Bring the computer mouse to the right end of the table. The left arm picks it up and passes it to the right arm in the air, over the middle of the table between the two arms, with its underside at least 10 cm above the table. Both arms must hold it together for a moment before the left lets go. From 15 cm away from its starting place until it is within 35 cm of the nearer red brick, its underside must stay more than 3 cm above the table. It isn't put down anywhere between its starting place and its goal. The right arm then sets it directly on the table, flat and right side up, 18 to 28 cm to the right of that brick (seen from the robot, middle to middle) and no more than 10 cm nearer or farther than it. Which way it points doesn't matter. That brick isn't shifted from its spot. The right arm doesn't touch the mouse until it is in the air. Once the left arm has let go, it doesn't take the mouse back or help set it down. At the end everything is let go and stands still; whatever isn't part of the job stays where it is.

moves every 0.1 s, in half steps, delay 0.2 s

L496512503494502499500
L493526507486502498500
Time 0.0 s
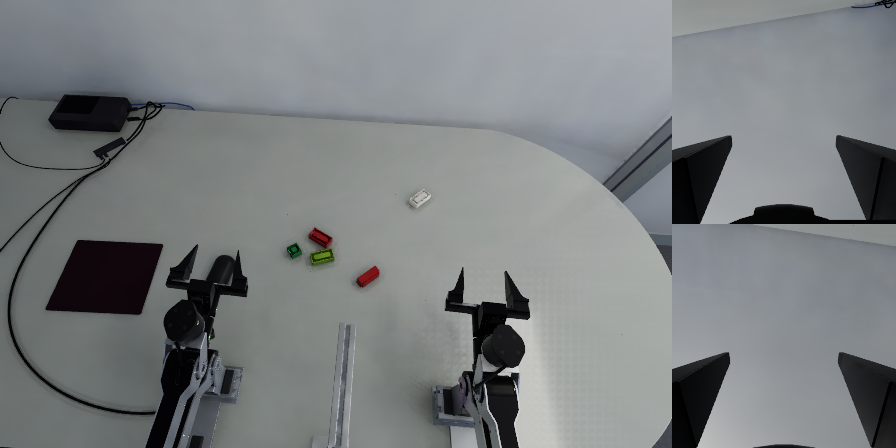C557 R586684343514502599402511514088 L438681349507499600401484507088

L479552508467502497500
L472574505453504496500
L455584497440500496500
L450590490435502497500
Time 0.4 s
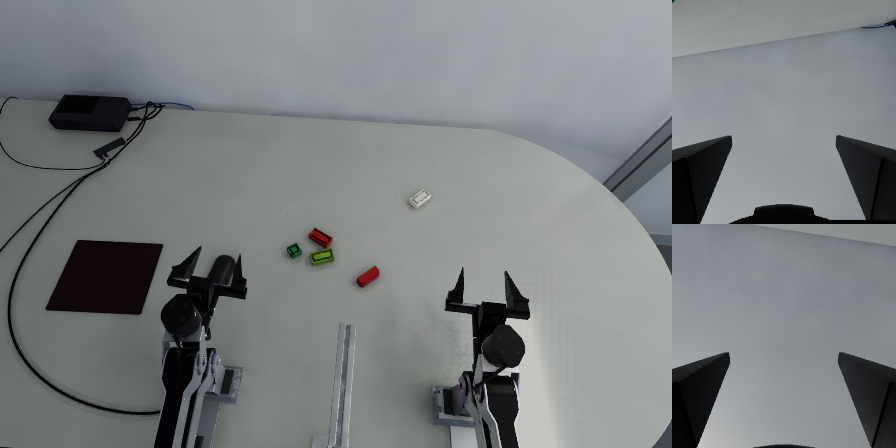C557 R586684343514502599402511514088 L437687350512513598402486514088

L446592482434502495500
L448594478432502495500
L456592479448500494500
L466586481464500494500
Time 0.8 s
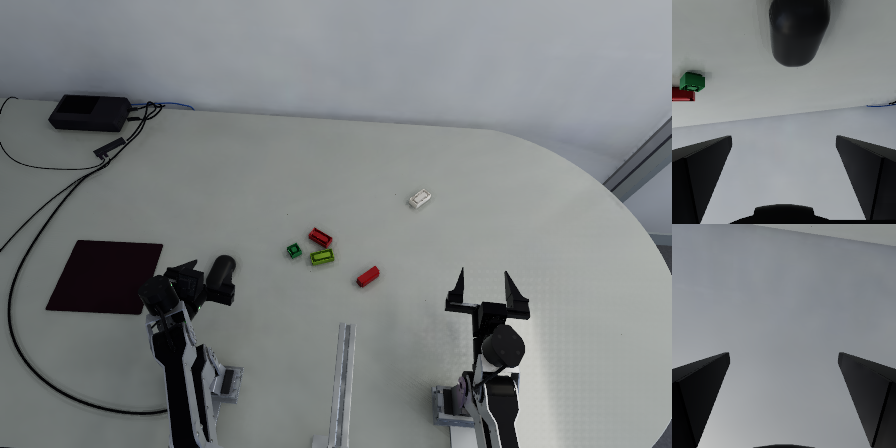C557 R586684343514502599402511514088 L429704348516551584403492523088

L479568483481498493500
L490548487491496493500
L497526492
L501512496
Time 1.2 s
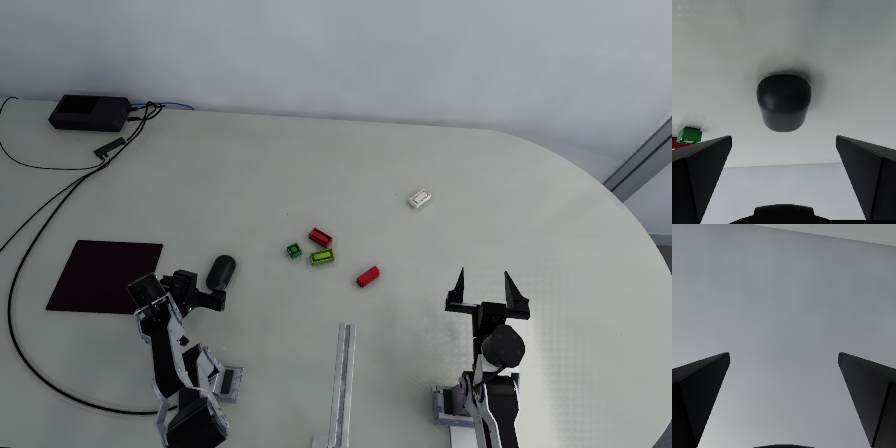C557 R586684343514502599402511514088 L423716346518567572403498525088

L502504498
hold
hold
L503510508
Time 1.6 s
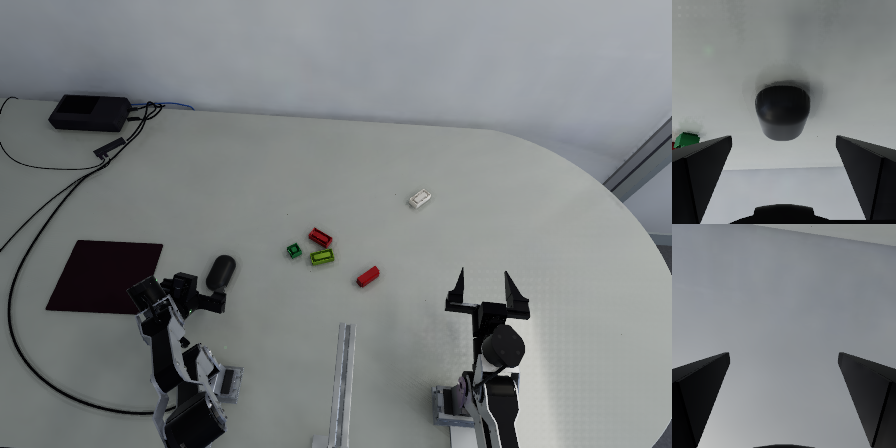C557 R586684343514502599402511514088 L423719346517567572403499524088

L504516513
L510534525
L514548536
L517554532496504499500
L518554523493504497500
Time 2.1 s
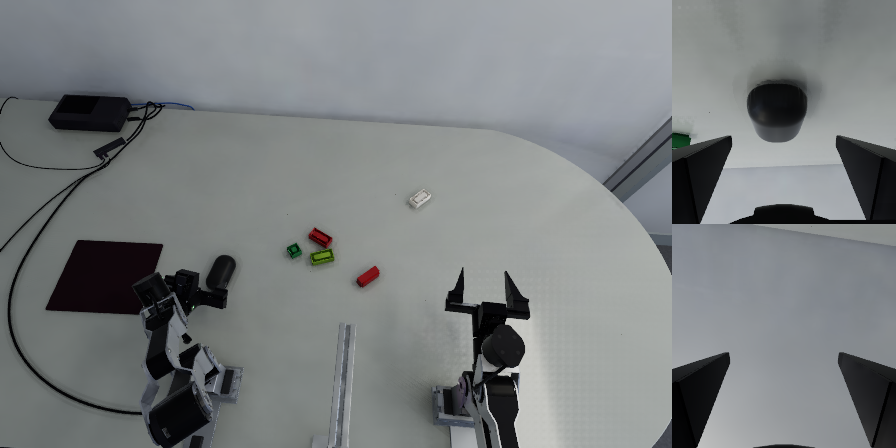C557 R586684343514502599402511514088 L422722350516566574403498523088

L514542512493502497500
L511530504493502497500
L506516499496502499460
L502506500498500500460
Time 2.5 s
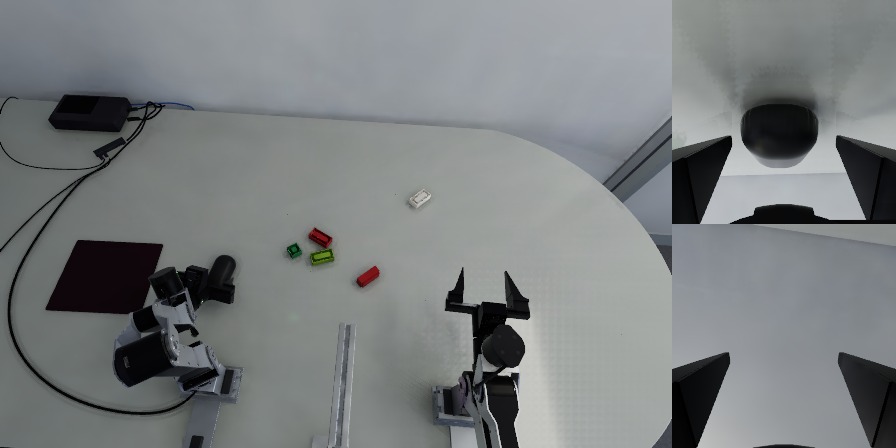C557 R586684343514502599402511514088 L424729355518567572403499524088

L502502502500500500460
L500502502500500500460
L502502500498500500460
L502502500498500500460
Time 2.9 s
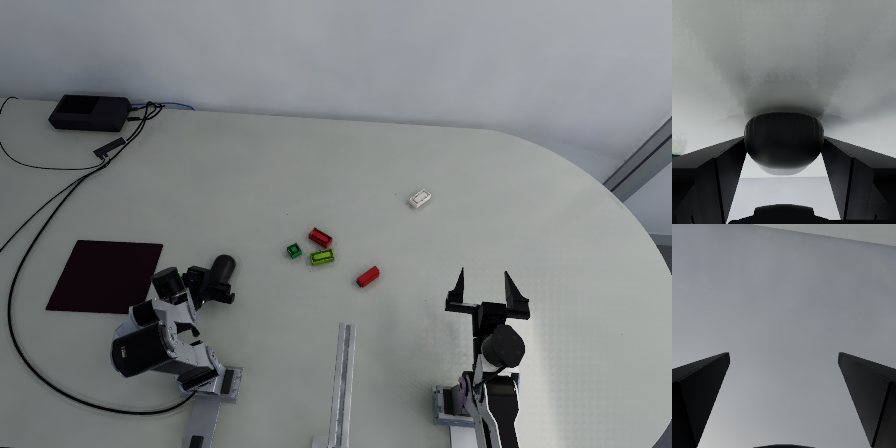C557 R586684343514502599402511514088 L425731355518567572403500524060

hold
hold
hold
hold
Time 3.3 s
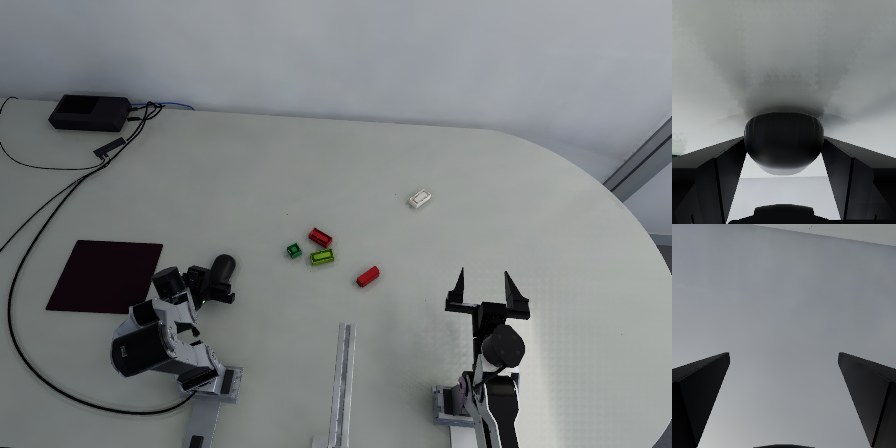C557 R586684343514502599402511514088 L425731356518567572403499524060

R498498514496492501500 L502484498
R499498529494486501500 L502468498500502500490
R492500550484474503500 L515426506502518502490
R479504566474458504500 L526386520507534503490
R459506574468448503500 L556362542514550502490
R441510575464442502500 L583364549514558502490
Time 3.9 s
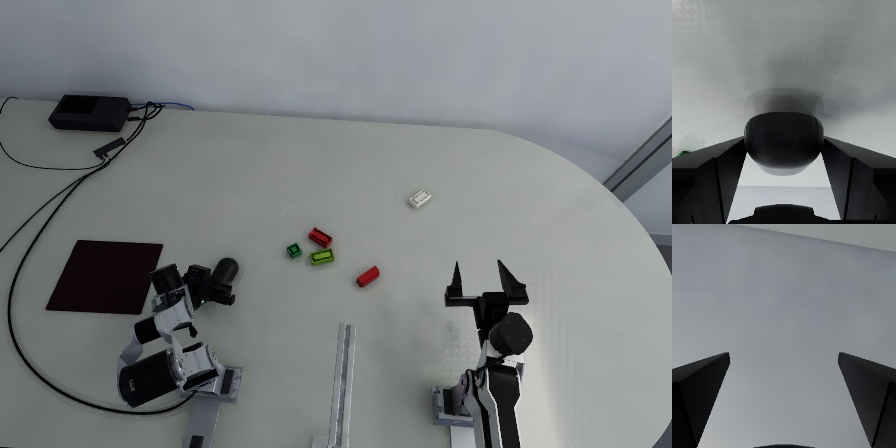C557 R583683347500504600401510500088 L427728353523572566404504529060

R426510569465438498500 L615392548510564500490
R418510558467438495500 L631416547508566501490
R410510547466436491500 L645444541506568499490
R406508542470436489500 L650460538504568499490
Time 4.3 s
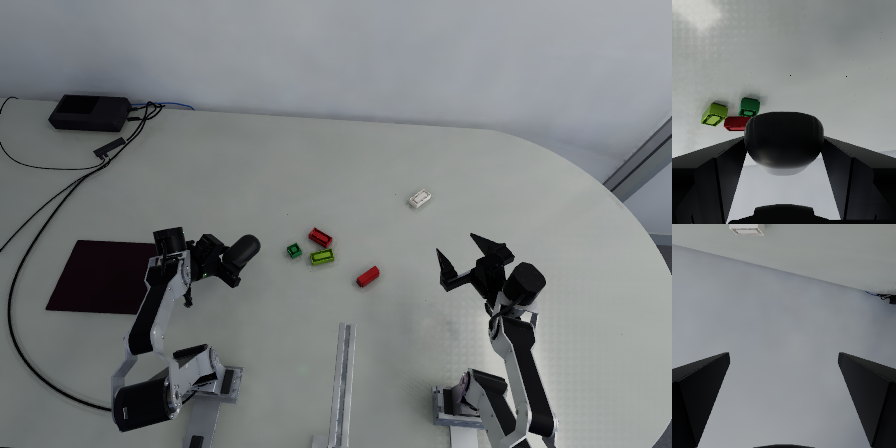C557 R569684360458527587411507455088 L445704360548569554425501566060

R405506536471436486500 L653472533502568498490
R402510530473436482500 L655478531502568498490
R401508526476438480500 L655484529502566498490
R399508525478436479500 L654488527502566498490
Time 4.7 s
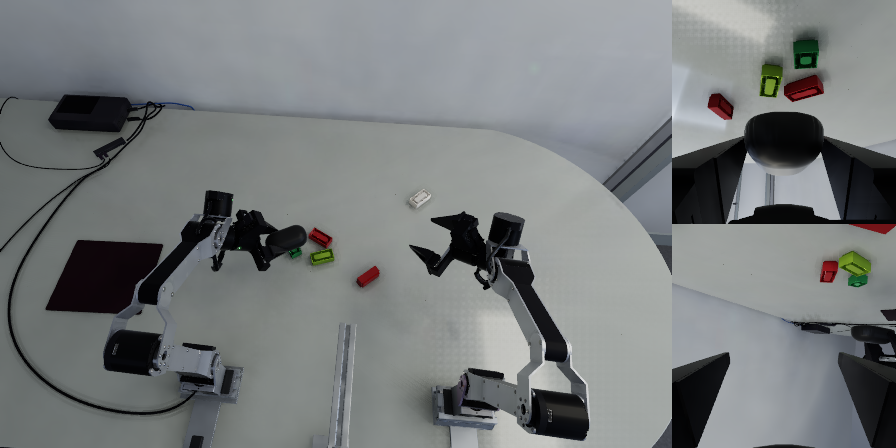C557 R553686365432545559436503423088 L470698366566568532456500590060

R408508521483444481500 L638492524502554498490
R420508519487454482500 L621494521502542498490
R443508513492468487500 L583494513502524498490
R459506509497480492500 L557490511503512495490
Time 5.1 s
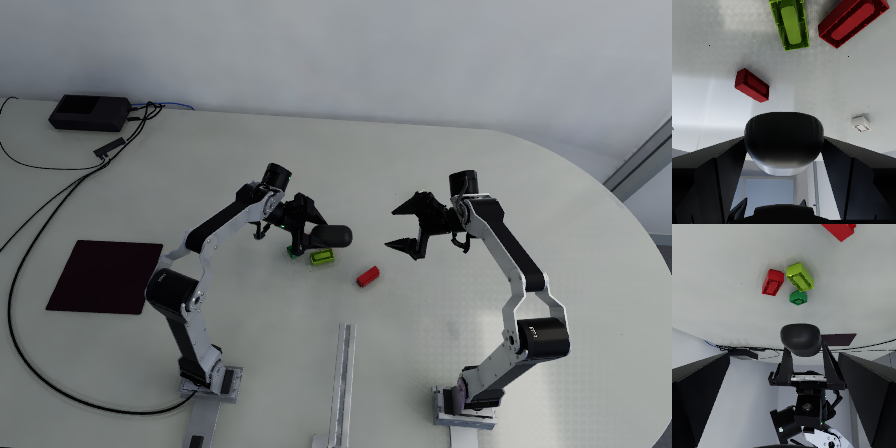C557 R533688368424563516477498403088 L500697370572569499501501600060

R481506505499492494500 L526490508501506496490
R492502501 L509490507
L503492504
L503490504
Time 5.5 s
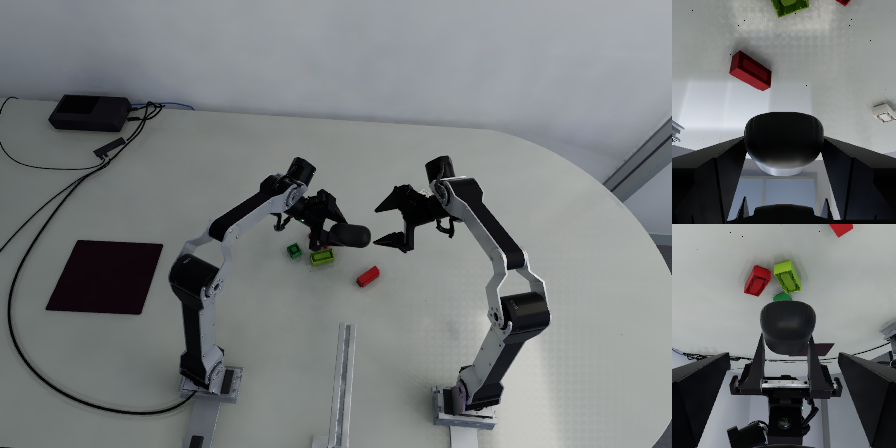C557 R526689370426567506489497401088 L510698372572569492510502600060

L503490504
L503490504
L501492504
L500494502
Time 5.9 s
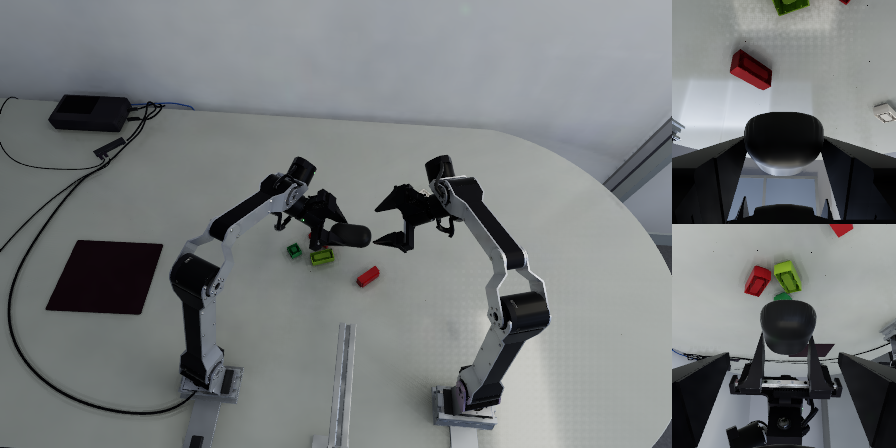C557 R526689370426567506489497401088 L510697372572568492510502600060

L500496502
hold
hold
hold
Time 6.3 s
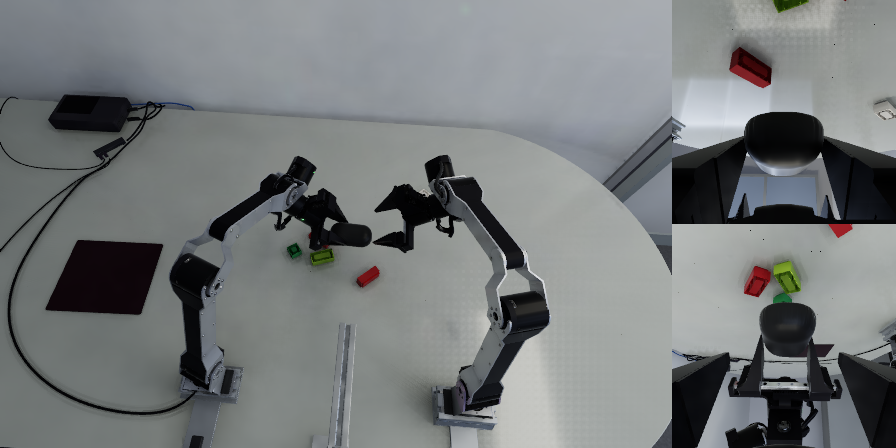C557 R526689370426567506489496401088 L510697372573568492510501599060

R492508499
R486516500
R470530501
R460546501498502500500
R457548499
R464542500
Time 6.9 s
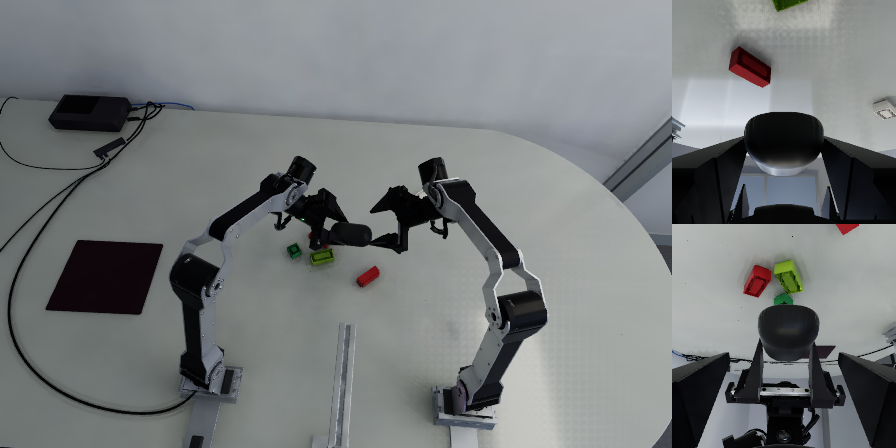C557 R522692370426567506489497401088 L510697372573568492510501599060

R476528500
R484518501
R494510501498500500460
R498504502498502502460
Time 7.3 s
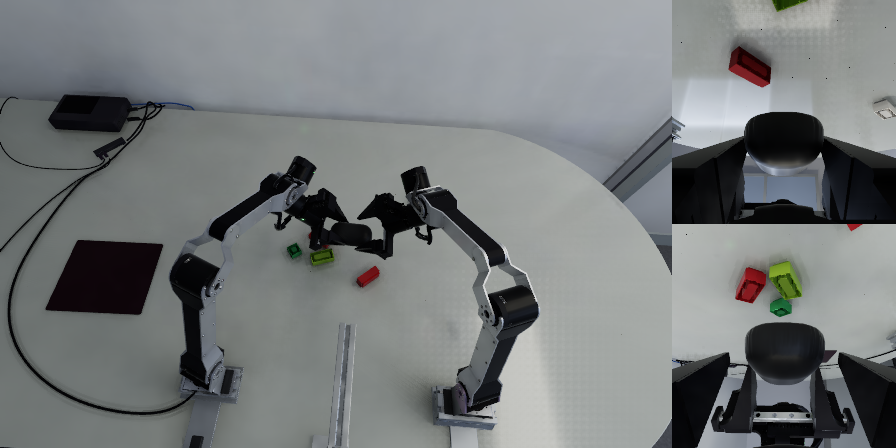C557 R516698370426567506489496401088 L510697372573568492510501599060

R500502502500502502460
R500500502500502502460
R500498502500500502460
R500498502500500500460
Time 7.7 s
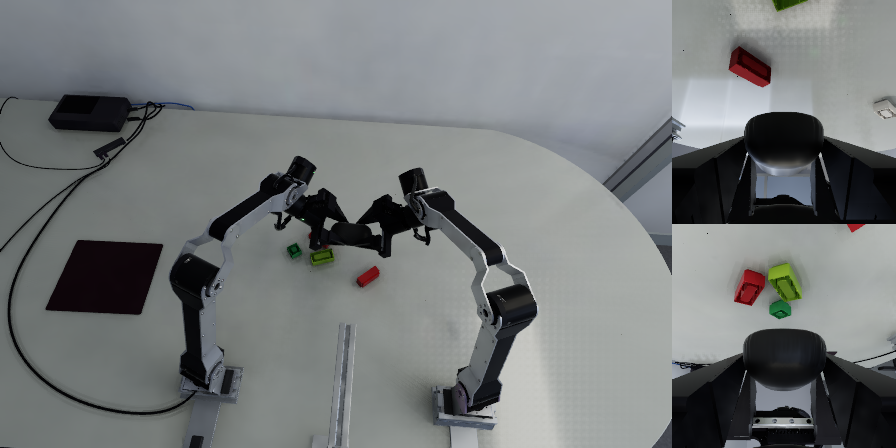C557 R515700370426567505489496401059 L510697372573568492510501599060

hold
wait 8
L500500500500500500530
L500500500500500500530
L500500500500500500525
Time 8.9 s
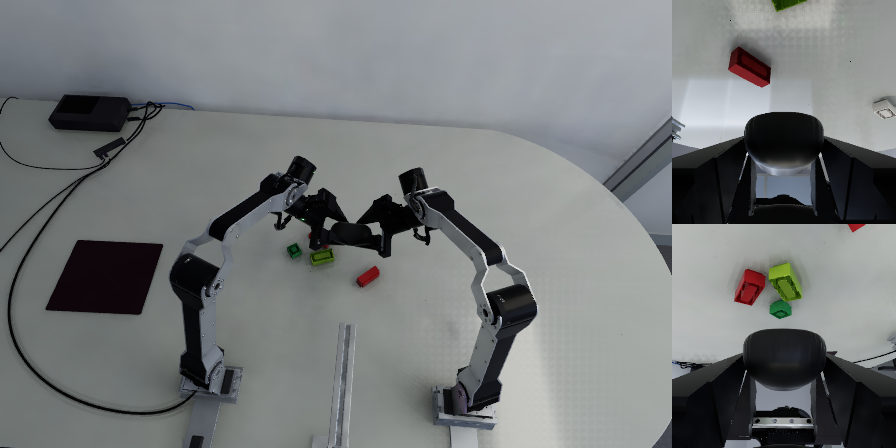C557 R515700370426567505489496401059 L510697372573568492510501599061

L498504498500500502507
L498504498
hold
hold
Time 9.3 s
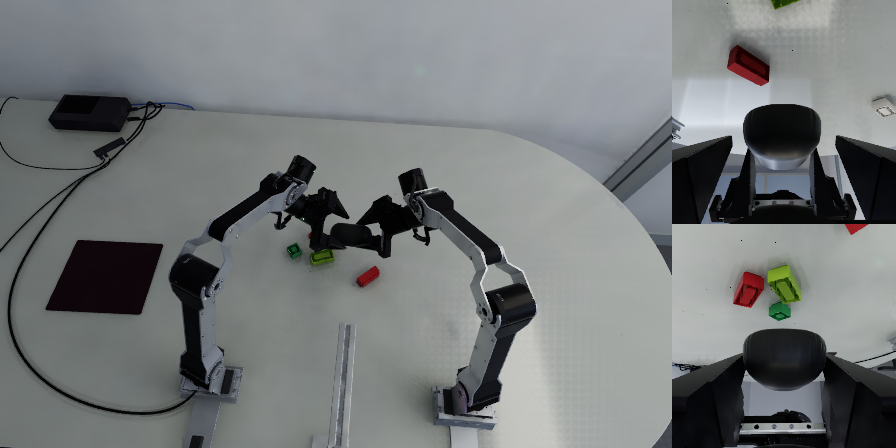C557 R515701370427568505489495401059 L510696372573568492510500599088

R514498498 L490494500
R526500498 L480486499
R561500492500508502490 L456468501
R591502487498512502490 L434450505
R618504480498524500490 L420442505
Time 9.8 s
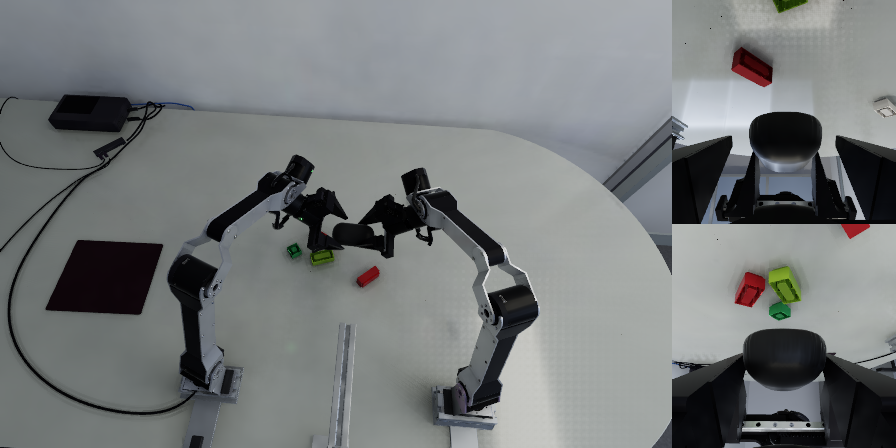C557 R518700369426568506489496401059 L508695371573568491511501599088

R630506475498534500490 L415444502
R632510464500538500490 L421456499
R632512462502538502490 L427464498
R629522456504538501490 L447476497
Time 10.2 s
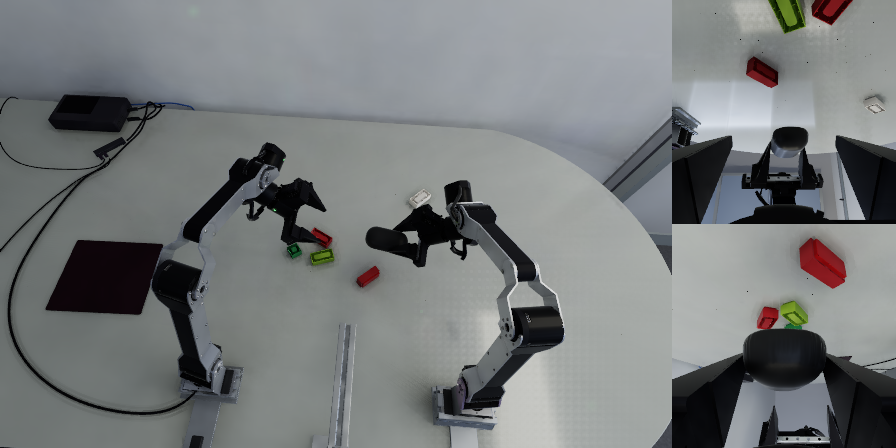C557 R538701367428568515475495403059 L495687371572568491512500599088

R627530457502540500490 L465484500
R618546452500540500490 L484492499
R612558453502540502490 L494496499
R592580456500536502490
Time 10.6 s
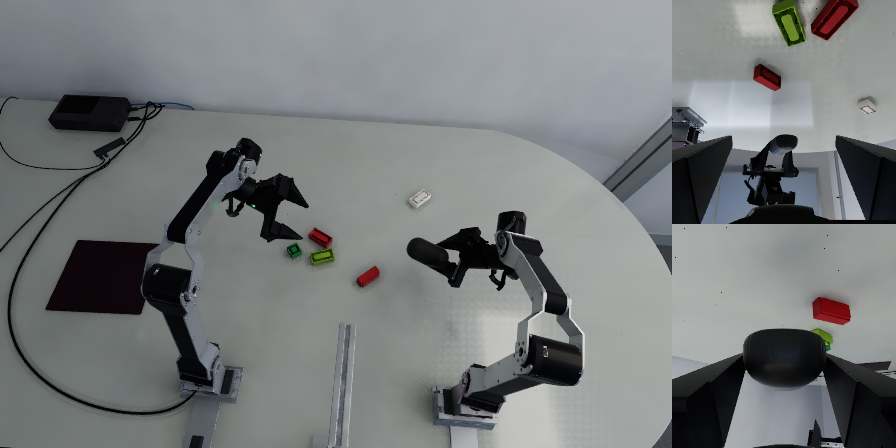C557 R566706359436568536448496415059 L484682370573568492511500599088

R575596461498534502490
R544598472498518502490
R521590480496508503490
R504564489
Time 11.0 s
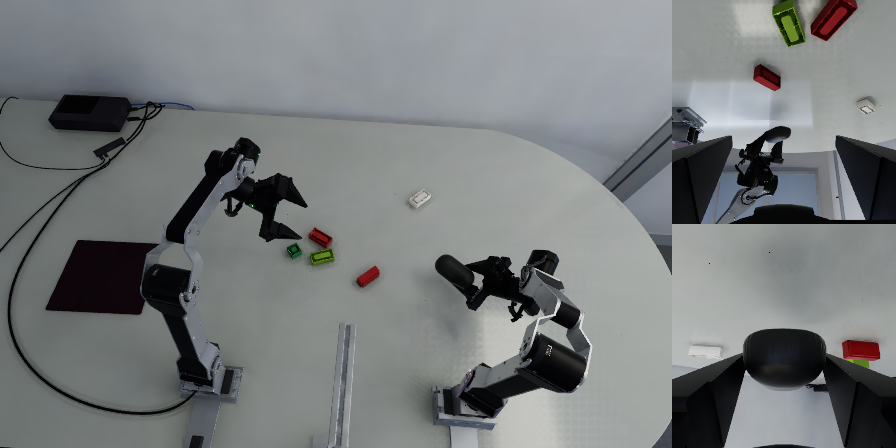C557 R584721353447568551430498429059 L484682370573568492510500599088

R499544494
R499530496
R500524498
R500514498
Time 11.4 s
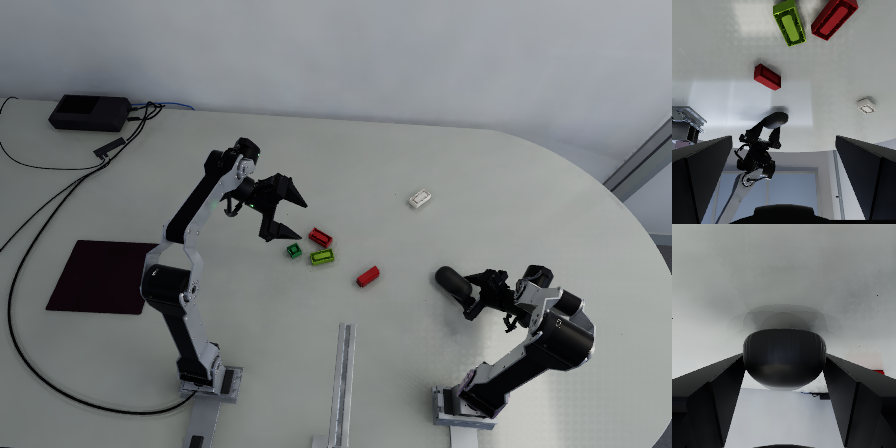C557 R585731351448568551428497430059 L484681370573568492510500599088

R500506498
hold
hold
hold
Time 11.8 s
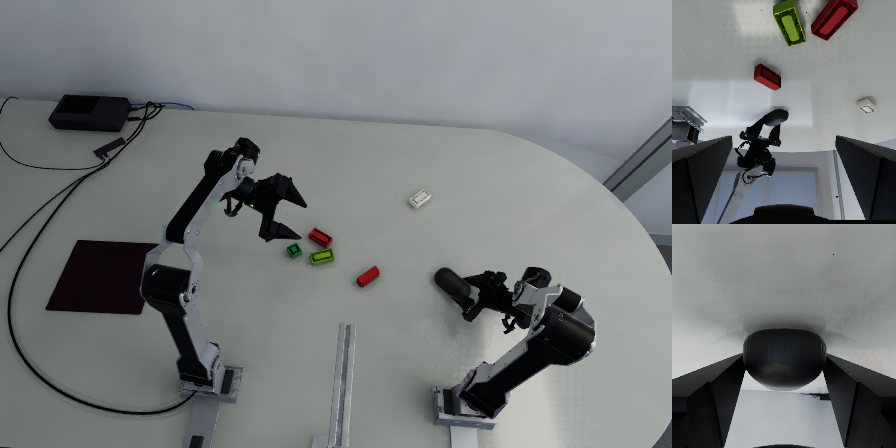C557 R586734351447568551428497430059 L484681370573568492510500599088

hold
hold
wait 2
R500502500500500500530
R500502500500500500530
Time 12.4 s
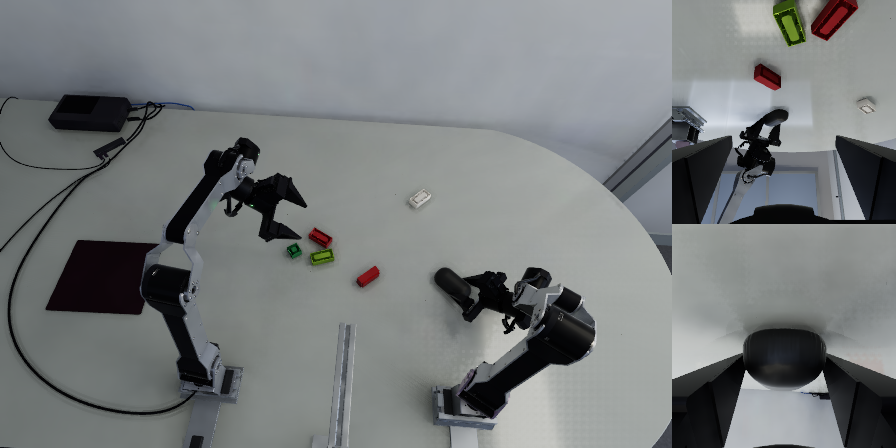C557 R586734351447568551428497430059 L484681370573568492510500599088

R498502498500498500525
R500500500500498500506
hold
hold
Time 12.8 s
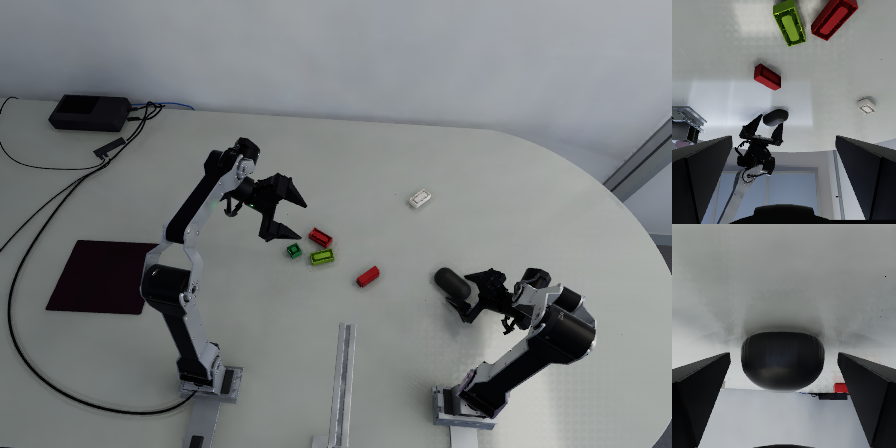C557 R585734351447568551429497430088 L484681370573568492510500599088

hold
R502488498
R504476497
R515448491
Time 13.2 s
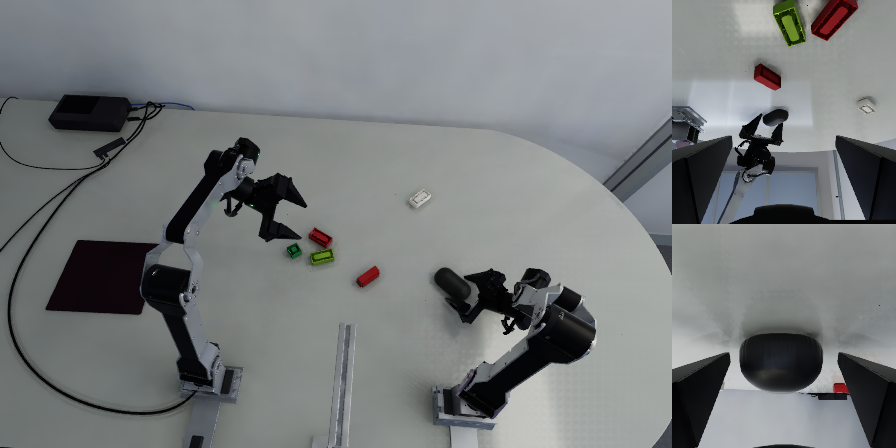C557 R585735350447568551429496430088 L484681370573568492510500599088

R524424486
R533414480
R535414478506502497500
R528436483
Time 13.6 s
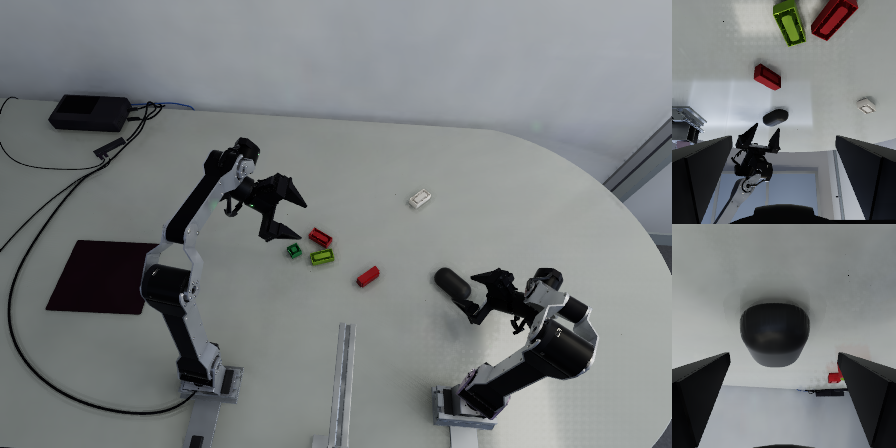C557 R588725347446568549429494429088 L484681370573568492510500599088

R521456490
R510478496
R504490501
R500496502
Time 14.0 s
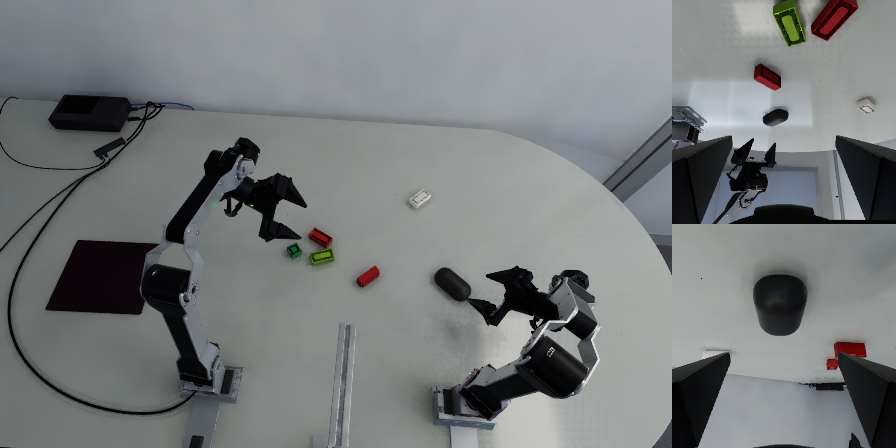C557 R592715343447568550429496430088 L484681370573568492510500599088

hold
hold
hold
hold
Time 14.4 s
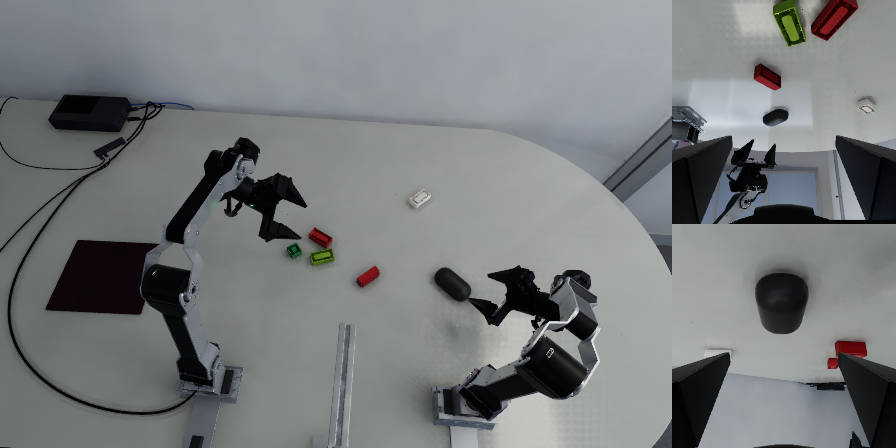C557 R593714343447568551429496430088 L484681370573568492510500599088

hold
hold
hold
hold
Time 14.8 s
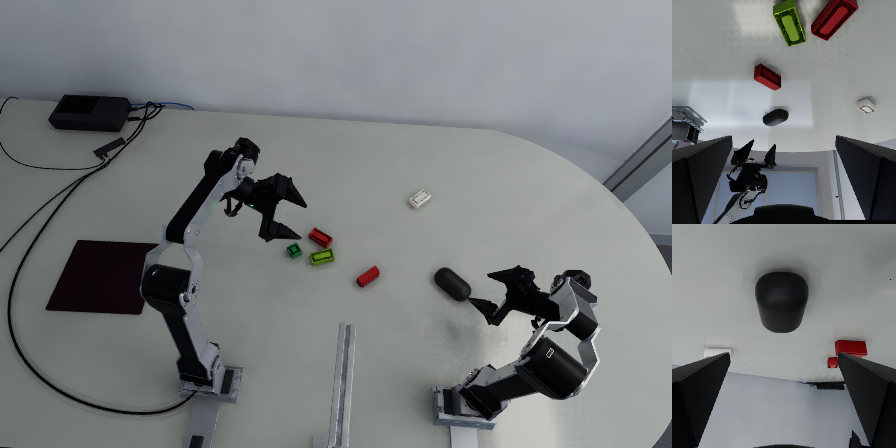C557 R592714343447568551429496430088 L484681370573568492510500599088

hold
hold
hold
hold
